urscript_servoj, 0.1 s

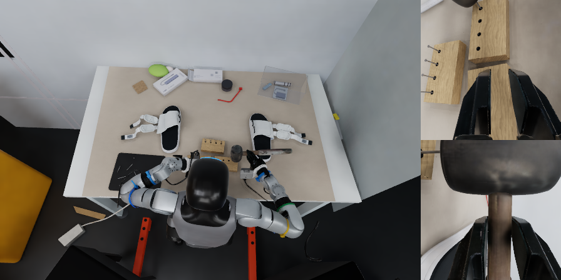R joints 4 -64 12 -19 -35 -11 -6, 293 -158 91, 83 53 -17, 15 9 98, 20. L joints -18 59 -23 -48 -13 37 -41, 217 38 81, 31 -74 -60, -91 -5 -41, 16. Camera -175 -16 1037, 48 3 -88, 10 -99 2
servoj([0.0727, -1.1222, 0.2119, -0.3283, -0.6193, -0.1914, -0.0987]) # right
rq_move(194) # right
servoj([-0.3096, 1.0249, -0.3957, -0.8344, -0.2204, 0.6413, -0.7129]) # left
rq_move(206) # left

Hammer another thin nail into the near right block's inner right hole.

servoj([0.0821, -1.1299, 0.2258, -0.3198, -0.6241, -0.1828, -0.0735]) # right
rq_move(255) # right
servoj([0.1510, 1.3062, 0.1336, -0.8348, -0.2762, 0.2706, -0.8646]) # left
rq_move(205) # left
